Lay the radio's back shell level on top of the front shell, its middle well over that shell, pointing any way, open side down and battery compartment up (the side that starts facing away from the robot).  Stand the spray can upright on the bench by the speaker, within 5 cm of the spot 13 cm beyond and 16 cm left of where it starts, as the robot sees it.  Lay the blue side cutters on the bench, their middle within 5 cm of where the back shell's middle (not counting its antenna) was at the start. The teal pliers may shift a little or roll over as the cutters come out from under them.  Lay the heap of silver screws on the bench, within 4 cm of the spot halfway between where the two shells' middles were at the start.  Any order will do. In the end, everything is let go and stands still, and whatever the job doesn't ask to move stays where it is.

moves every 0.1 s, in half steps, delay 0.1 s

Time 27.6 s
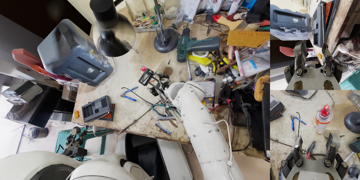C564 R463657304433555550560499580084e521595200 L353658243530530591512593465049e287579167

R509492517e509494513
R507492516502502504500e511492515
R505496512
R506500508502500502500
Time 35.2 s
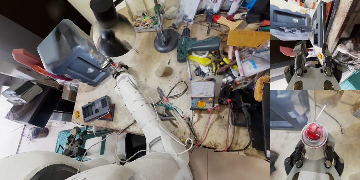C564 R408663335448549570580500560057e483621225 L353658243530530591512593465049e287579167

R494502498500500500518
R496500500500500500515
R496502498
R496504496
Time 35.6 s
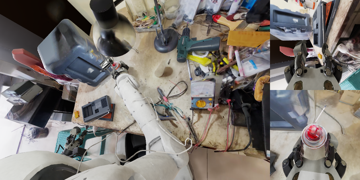C564 R408663335448549570580500560074e483621225 L353658243530530591512593465049e287579167

R498504496
R498504496
R498504496
R498504496
R498504496
R498504496
R498504498
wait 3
R511490485
R522478469
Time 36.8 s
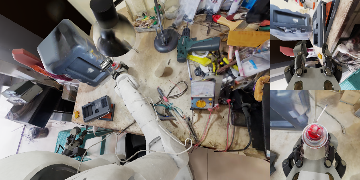C564 R408663334448549569580500560074e483621225 L353658243530530591512593465049e287579167

R536476460494506496500
R545480457486510493500
R550496461480516493488
R558514467477520491488
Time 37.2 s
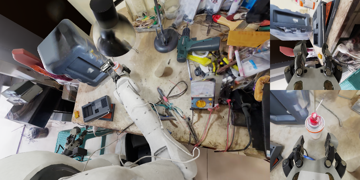C564 R417660325455558568584501555070e488620218 L353658243530530591512593465049e287579167

R558524471473520488479
R558524473473520488485
R557522477475520488479
R557522477475520488486
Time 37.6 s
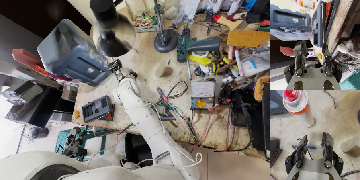C564 R427665319469573561590503543047e489619216 L353658243530530591512593465049e287579167

R555516479475520488482
R549510485477518491488
R532504494486512495493
R528504496490510495500
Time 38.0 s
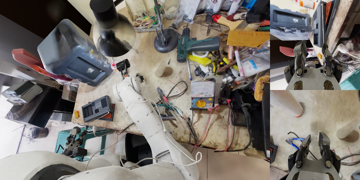C564 R437669314482585549595503531026e489619217 L353658243530530591512593465049e287579167

R529508492488510493500
R526506494488510493500
R522504495490508495500
R518502499494506498500
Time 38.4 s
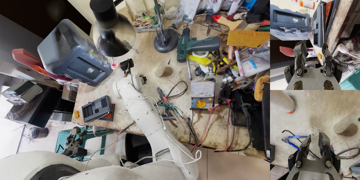C564 R442671312488590543597501525026e489619218 L353658243530530591512593465049e287579167

R516502499496504498500
R514504499496504498500
R514504499494504498500e517494515
R514504499494504498500e519492517
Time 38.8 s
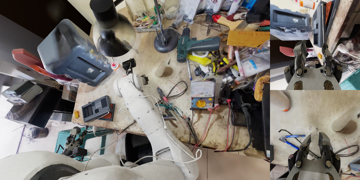C564 R445671311491591540598500522026e489619219 L353658243530530591512593465049e287579167

R512502499496504496500
R506502498
hold
Re510496505
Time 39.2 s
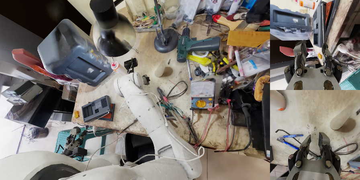C564 R447672311493592538598499520026e492618221 L353658243530530591512593465049e287579167

Re510496505
hold
hold
hold
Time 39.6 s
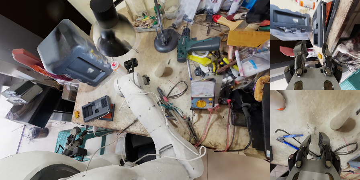C564 R447672311493592538598499520026e492618222 L353658243530530591512593465049e287579167

R500522506500496500500
R499544512500492500500
R499548510
R497542512
R498524508
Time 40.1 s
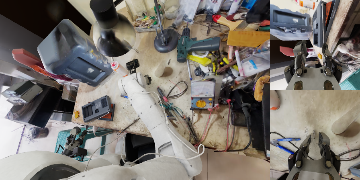C564 R447680313492592538597499523026e492618223 L353658243530530591512593465049e287579167

R498514504
R496514506
R496510502500500502475e504498506
R498508498498500500475e508496504
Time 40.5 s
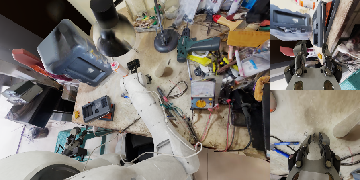C564 R447682315492592538597499523019e490619224 L353658243530530591512593465049e287579167

R500508494498498500487
R500506494498500500493
R502506492498500500493
R502506492498500500493
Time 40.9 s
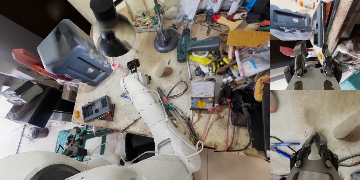C564 R446682316491592538597500523009e491618225 L353658243530530591512593465049e287579167

R502494492
R502480492
R500470498
R500468502
R502482502
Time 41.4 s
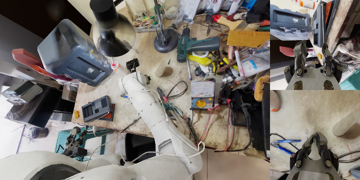C564 R446678314491593537597500523009e492618225 L353658243530530591512593465049e287579167

R502492504
R502498502
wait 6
R479490489500494500493
R457482479500490500493
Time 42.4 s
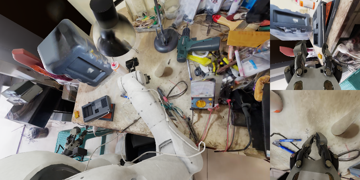C564 R446677314491592537597499524009e492618225 L353658243530530591512593465049e287579167

R440484470500484502493
R434488466502482502493
R432490464502482500493
R428496462498482500493e491502509
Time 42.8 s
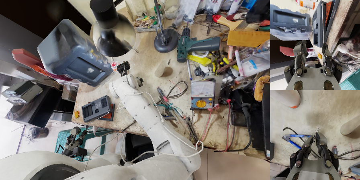C564 R435674309488592537594499533009e491618225 L353658243530530591512593465049e287579167

R428498464498482502493e491502513
R432496466500482500493
R457498477500490500493
R453500477500490502493
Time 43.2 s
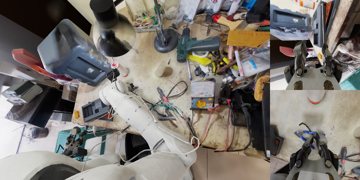C564 R422673302483592535590499544009e488619226 L353658243530530591512593465049e287579167

R444502473500488500493
R430504464500484500493
R455504477500490500493e491500513
R455506477498490500493e489500515
